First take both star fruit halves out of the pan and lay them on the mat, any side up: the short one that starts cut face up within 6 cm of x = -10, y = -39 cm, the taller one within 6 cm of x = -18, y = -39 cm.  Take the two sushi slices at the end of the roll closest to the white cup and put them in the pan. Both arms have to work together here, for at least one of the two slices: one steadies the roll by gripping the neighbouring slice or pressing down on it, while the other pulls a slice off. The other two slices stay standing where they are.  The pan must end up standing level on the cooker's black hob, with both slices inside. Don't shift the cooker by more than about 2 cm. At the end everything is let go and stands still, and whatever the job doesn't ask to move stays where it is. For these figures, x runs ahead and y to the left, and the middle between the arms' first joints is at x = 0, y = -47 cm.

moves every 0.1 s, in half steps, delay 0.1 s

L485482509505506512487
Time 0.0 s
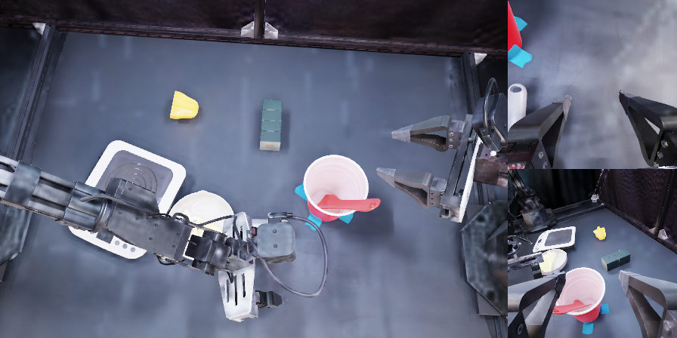C567 R547640316415537537455486412061 L514681278567574489506480402061

L467464520507510524487
L460444528508512528492
L464424534506510526500
L458432541508510526500
L455440543508512528500
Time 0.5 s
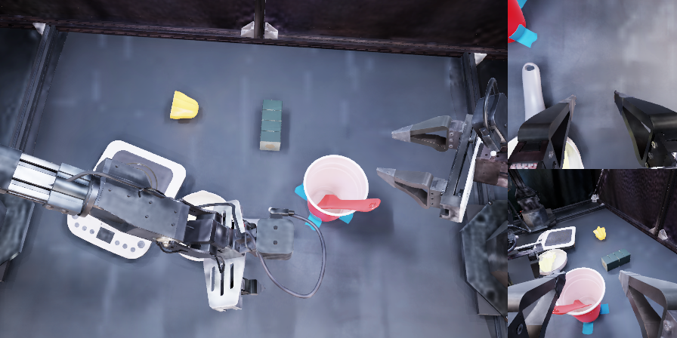C567 R547640316415537537455486412061 L503677282546588489499488401048

L453448543510512525500
L451454545510512525500
L449464547510514525500
L449470547512514527500
L451478547510512525500
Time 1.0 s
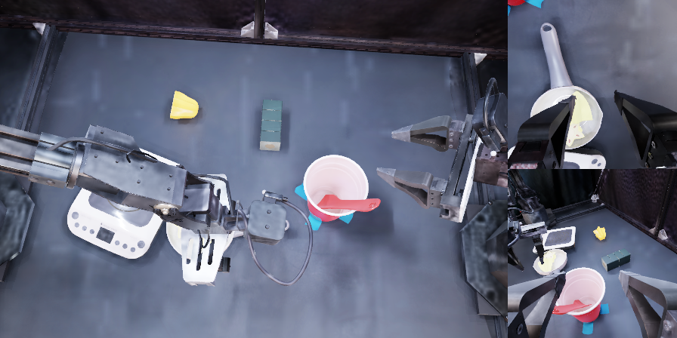C567 R547640316415537537455486412061 L491673289524597492492494401048

L460480538509512519500
L470482534507508514500
L485482523504506506500
L491480521504504504500
L491482521504504504500
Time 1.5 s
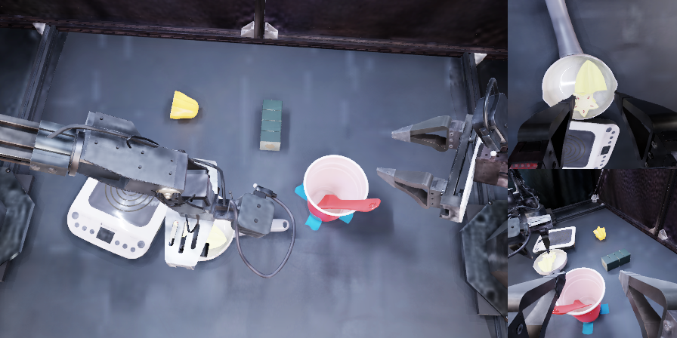C567 R547640316415537537455486412061 L481673296506600496485497401048

L491482521504504504500
L493482518502504504500
L495484516502504504500
L495484516502504502500
L495486518502504502500
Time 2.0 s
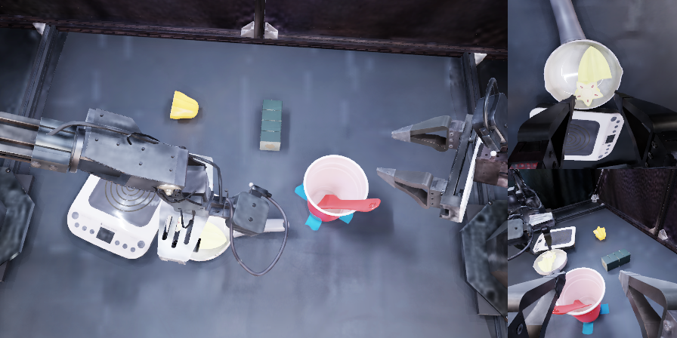C567 R547640316415537537455486412061 L477673298500600498482498402048

L497486516
L501486514
L505486510
L504486508
L504486508
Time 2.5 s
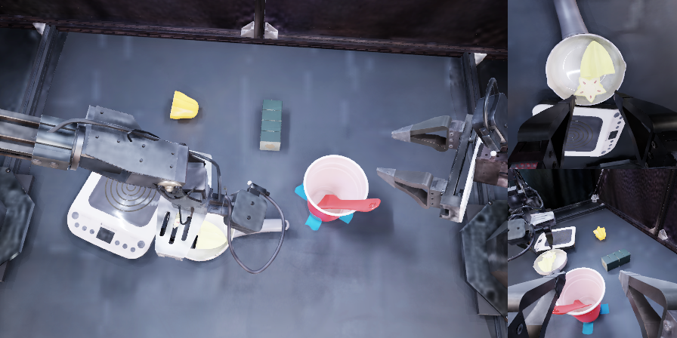C567 R547640316415537537455486412061 L476673299498600499481498402048

L504486508
L506488506
L504492504
L504494502
L504496502
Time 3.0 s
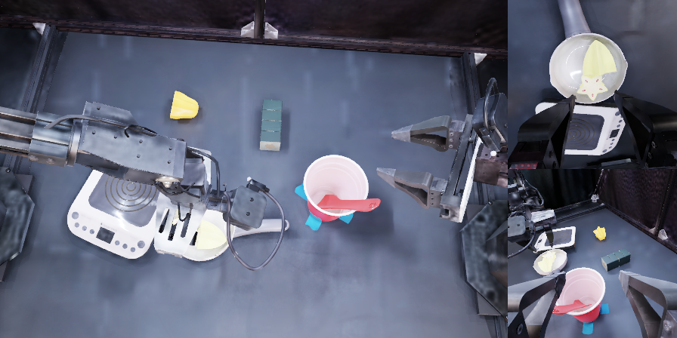C567 R547640316415537537455486412061 L477672300499600499481499402048

L504498500
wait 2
L504512500
L502528500
L502536500
L494544498
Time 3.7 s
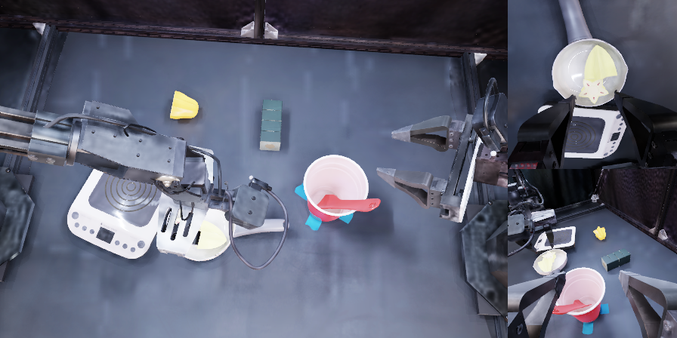C567 R547640316415537537455486412061 L478672300502600499481499402048

L488550499500500508500
L486550499500500508500
L488544499500500508500
L488538499500500508500
L486538499500500508500
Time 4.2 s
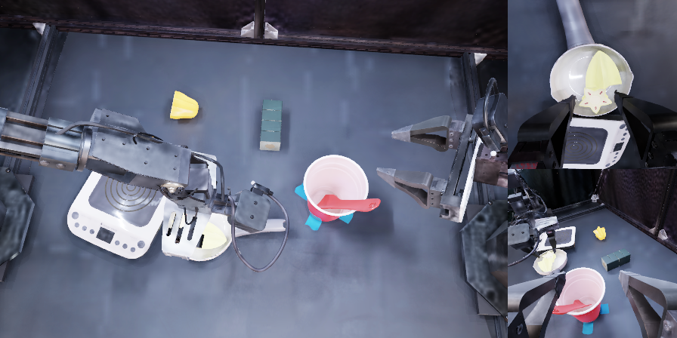C567 R547640316415537537455486412061 L479677300502600499481500402048

L486538499500500508500
L486540499500500506500
L486538499500500506500
L486532497500500506500
L484528497500500508500
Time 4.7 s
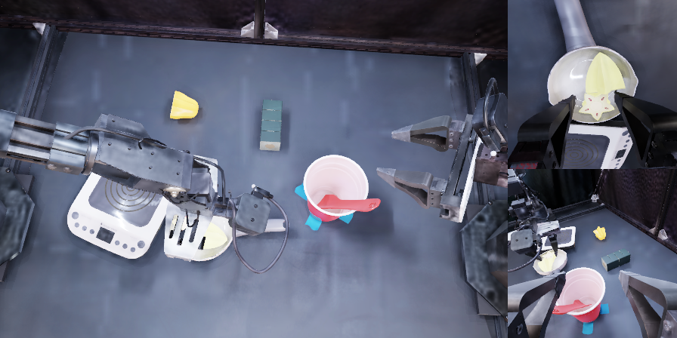C567 R547640316415537537455486412061 L479681300503600499480500402048

L484524497500500508500
L484522497500500508500
L484522497500500508500
L484522497500500506500
L488516497
